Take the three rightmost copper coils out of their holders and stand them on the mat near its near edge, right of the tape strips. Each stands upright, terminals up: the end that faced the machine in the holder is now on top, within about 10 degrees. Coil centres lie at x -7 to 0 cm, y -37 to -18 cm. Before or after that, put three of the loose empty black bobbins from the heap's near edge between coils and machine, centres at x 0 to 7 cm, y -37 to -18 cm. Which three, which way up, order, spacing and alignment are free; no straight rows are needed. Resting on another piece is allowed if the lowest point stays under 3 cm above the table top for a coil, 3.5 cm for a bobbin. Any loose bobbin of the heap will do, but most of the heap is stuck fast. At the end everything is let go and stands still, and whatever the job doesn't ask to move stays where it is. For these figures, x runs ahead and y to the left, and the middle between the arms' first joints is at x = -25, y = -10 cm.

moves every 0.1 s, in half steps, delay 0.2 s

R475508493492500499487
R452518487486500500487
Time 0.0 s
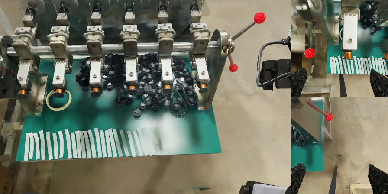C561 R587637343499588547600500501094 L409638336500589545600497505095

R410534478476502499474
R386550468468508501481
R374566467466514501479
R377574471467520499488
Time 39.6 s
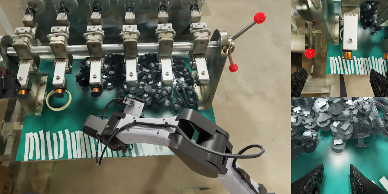C561 R496703349531562572592499462041 L409638336500589545600497505094

hold
hold
hold
R506512517
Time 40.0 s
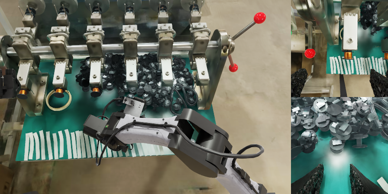C561 R496703349531562572592498462041 L409638336500589545600497505094

R513524533
R517532548
R522540557
R519536550
R512528539
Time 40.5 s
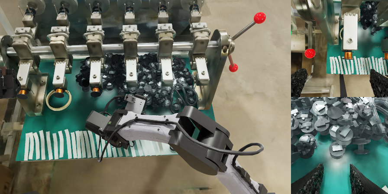C561 R499705355532562572592497461041 L409638336500589545600497505094

R501520522501496506500
R495516511501496506500
R495514505499498506500
R496512503499498506500
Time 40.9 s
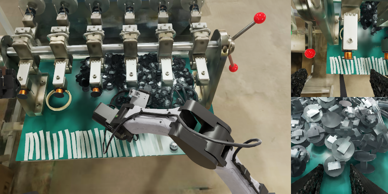C561 R501707359532561572592496462041 L409638336500589545600497505094

R498512502499500506500
R498512502499500506500
R498512502499500506470
R498508502499500504470
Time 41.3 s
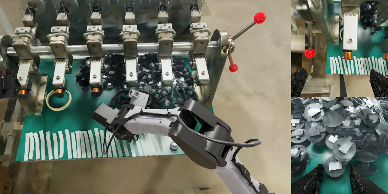C561 R501708359532561572593496462041 L409638336500589545600497505094

R498506500499500504483
R500504500498500502490
R500504498498500500490
R502504498498500500490
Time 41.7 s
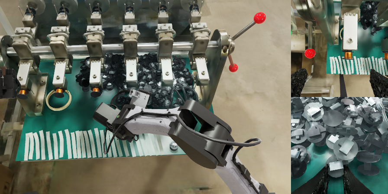C561 R500708360531561573593498462022 L409638336500589545600497505094

R499500478
R496496458496502499490
R487488439
R479480424
R473476425496500499490
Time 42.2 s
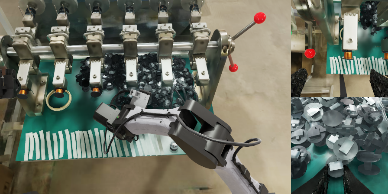C561 R500708359531561573592500461022 L409638336500589545600497505094

R471472437498498500490
R485472466
R496474484
R497474494
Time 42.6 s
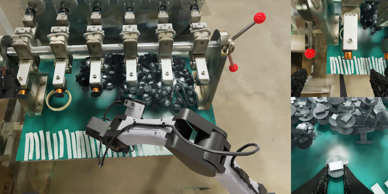C561 R496708348529564571593498464022 L409638336500589545600497505094

R495472497
R495472497
R493472497
R496476499
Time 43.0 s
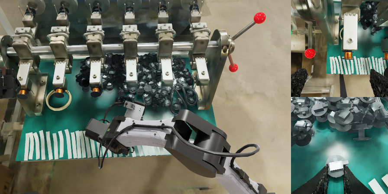C561 R496708348530564571593497463022 L409638336500589545600497505094

R498480498
R500486498
R500486502
R499486504
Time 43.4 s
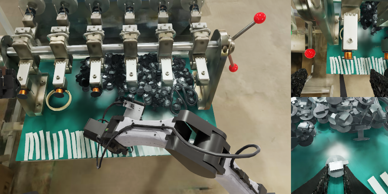C561 R496707347531564571593497462022 L409638336500589545600497505094

R499488504
R499490504
R498492502
R496494503
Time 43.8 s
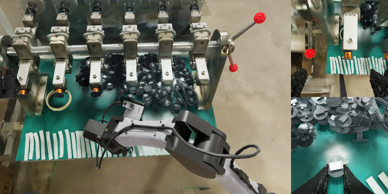C561 R496706348531562572592497462022 L409638336500589545600497505094

R496494503
R498494500
R498496500
hold
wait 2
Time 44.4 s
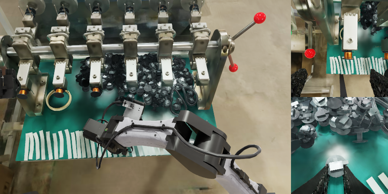C561 R496705348531562572593498462022 L409638336500589545600497505094

hold
R496488488
R495476478
R511458460496498501490
R529446449494496503490
R573456457488490504490
R609480470482484503490
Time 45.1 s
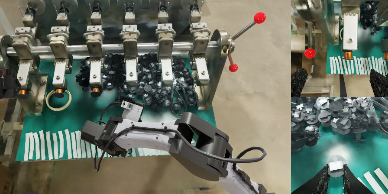C561 R495698344528562573593501464022 L409638336500589545600497505094

R623510485476480501490
R616524504476478503490
R600532510477478505490
R588534506479478507490
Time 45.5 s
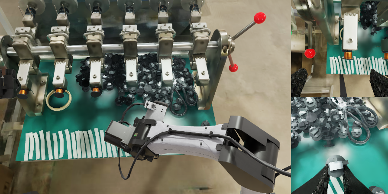C561 R517692339524567570595499469022 L409638336500589545600497505094

R572536506481478509490
R562538507483478508490
R546548514485482508490
R533556518489484508490
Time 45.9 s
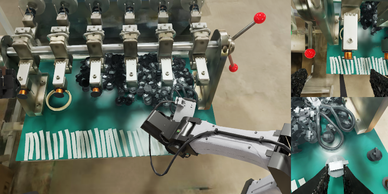C561 R535694340520573566596498473022 L409638336500589545600497505094

R512562516491486507490
R498562514493488507490
R488552512495490507490
R489550508495494505490
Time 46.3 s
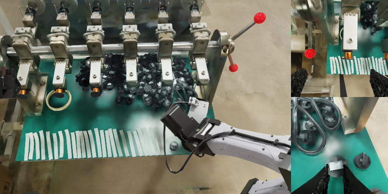C561 R543700342518576563597497476022 L409638336500589545600497505094

R492546503492494503490
R494540501492496503490
R494534499494496503521
R494534499492496501521
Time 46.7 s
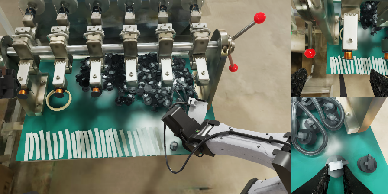C561 R542703343516576564597499477022 L409638336500589545600497505094

R495534497492496501515
R495534497492496501500
R497528496494496501500
R496516501
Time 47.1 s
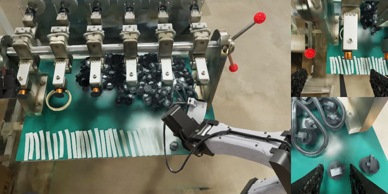C561 R542705343516577562597498478041 L409638336500589545600497505094

R496506503
hold
hold
hold
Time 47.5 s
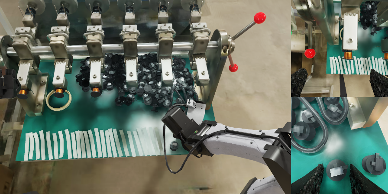C561 R541707343514577562598499479041 L409638336500589545600497505094

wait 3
R503478492
R504456485
R473434480506508497500
R439412480514516498500
R389430487520518499500
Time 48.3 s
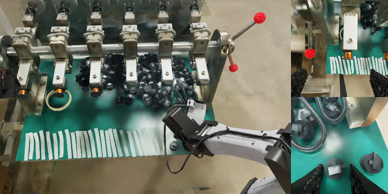C561 R542705341515578560598497479041 L409638336500589545600497505094

R377466489519524493500
R389504500513522490500
R399512514511518490500
R437502543512514496500
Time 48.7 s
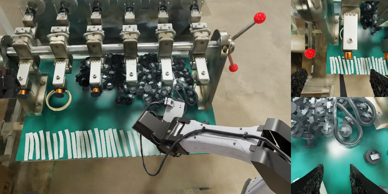C561 R517700340516574565597500477041 L409638336500589545600497505094

R465498564512510496500
R500498559509508495500
R514496555507508495500
R507490535508504497500
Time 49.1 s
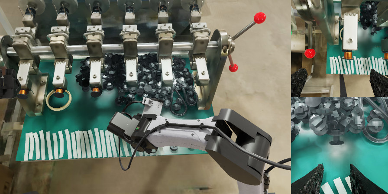C561 R508703347520573565596499472041 L409638336500589545600497505094

R497484521508500497500
R492484513508498499500
R491484511508500497500
R493484509506500497500
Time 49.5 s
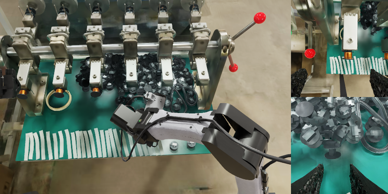C561 R510704350521573565596498471041 L409638336500589545600497505094

R495486509506500497500
R497488507
R501492504
R500496502
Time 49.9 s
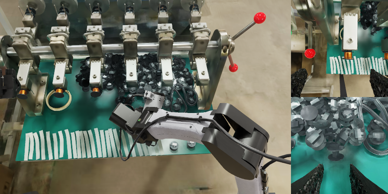C561 R509703351521571567596499471041 L409638336500589545600497505094

hold
hold
hold
hold
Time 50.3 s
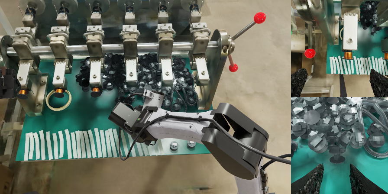C561 R509702352521570568596499471041 L409638336500589545600497505094

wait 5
R502516502
R503532506
R504540518
R506540527
R508530531
R510522529503502506500
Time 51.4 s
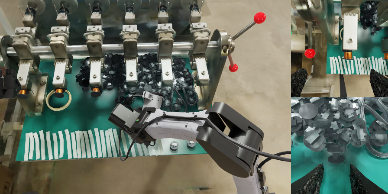C561 R510706353523570567596496471041 L409638336500589545600497505094

R504514518501500506500
R503514508
R500514502
R502514500
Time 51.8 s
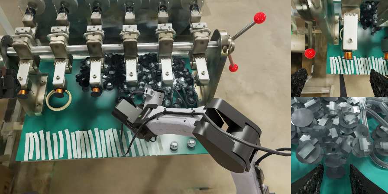C561 R511707357524570568595497470041 L409638336500589545600497505094

R502514498
R502514498
R502512500499500504469
R500508500499500504469
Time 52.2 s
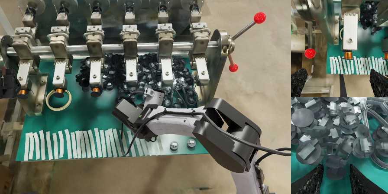C561 R511708357523570568595497470041 L409638336500589545600497505094

R498504500501500504484
R500504498498500502486
R499504496498500500486
R499504496498500500486
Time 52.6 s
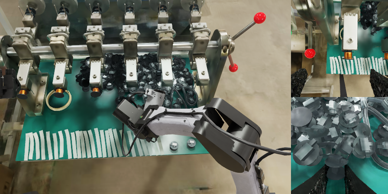C561 R511708357522570568595499470025 L409638336500589545600497505094

R498496474
R495490450496502499490
R490480441
R483472434496498501490
R489472449
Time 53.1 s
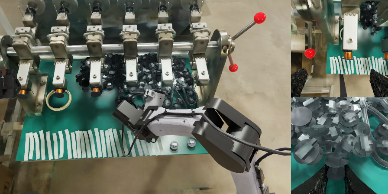C561 R510708355523569569595499470025 L409638336500589545600497505094

R496472468
R504472483
R504472487
R504472487
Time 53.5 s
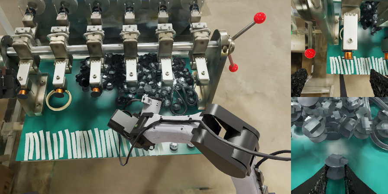C561 R508708350521570568596498471025 L409638336500589545600497505094

R504472487
R501472492
R497476496
R498486500
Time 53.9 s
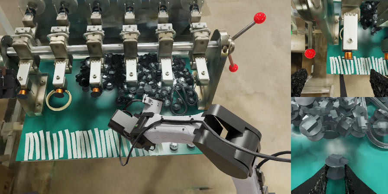C561 R509707348522571566596498471025 L409638336500589545600497505094

R499492504
R497494507
R497494507
R497494507
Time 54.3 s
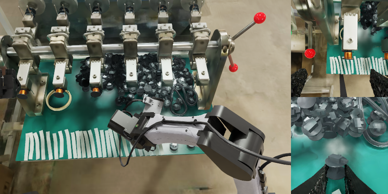C561 R509706347522571566596498471025 L409638336500589545600497505094

R497494507
R497494507
R497494505
R497494505
R495496505
R495496505
R496498503
hold
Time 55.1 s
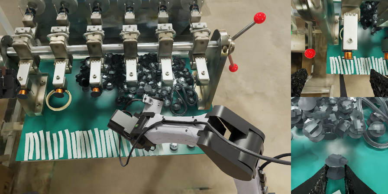C561 R509705348522571567596498470025 L409638336500589545600497505094

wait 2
R496490488
R495478478
R504456459
R518438443496498501490
R554450450488494500490
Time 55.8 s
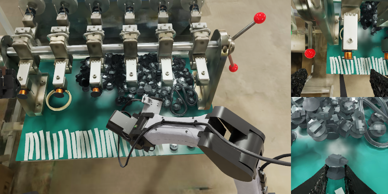C561 R507703346520570568596500472025 L409638336500589545600497505094

R587476461482488499490
R608520467471486496490
R604544475465486497490
R567560489470488502490
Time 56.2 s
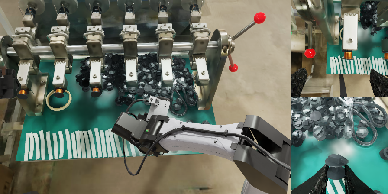C561 R517693340516573567597502475025 L409638336500589545600497505094

R540568496477488505490
R516570500482490504490
R506568501488492504490
R498556500490492501490
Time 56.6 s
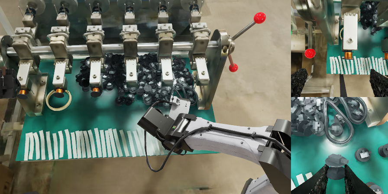C561 R528699340515579559597499476025 L409638336500589545600497505094

R501558496490494497490
R505552493487496496490
R507548491488496498490
R509542491490498497517
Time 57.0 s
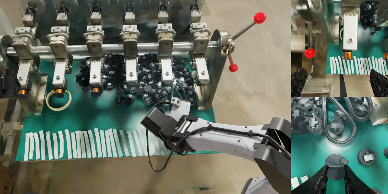C561 R527702341513579560597501478025 L409638336500589545600497505094

R509540489490498497517
R509538489489498495513
R509538489487498496500
R509534491489498495500
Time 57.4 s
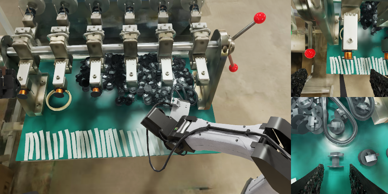C561 R527703341513579560598501478041 L409638336500589545600497505094

R505520493494498499500
R499508496
hold
hold
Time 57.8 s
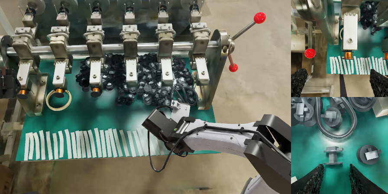C561 R529707339514582556598499479041 L409638336500589545600497505094

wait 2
R502476486500498498500
R506454471
R519418437492488497500
R532386409486478498500
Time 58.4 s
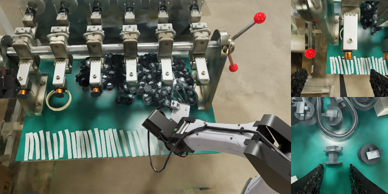C561 R529707339513582556598498479041 L409638336500589545600497505094

R542380397480470499500
R554396395473462494500
R547426417475466491500
R537444436479472493500
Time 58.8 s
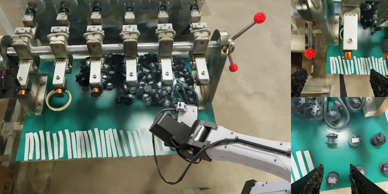C561 R532689327503585553600502492041 L409638336500589545600497505094

R522466458485480494500
R512478472492488497500
R508484483496492499500
R505482489
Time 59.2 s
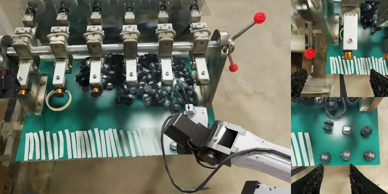C561 R536685320500588547600499502041 L409638336500589545600497505094

R503480492
R503482492
R501482494
R497488496
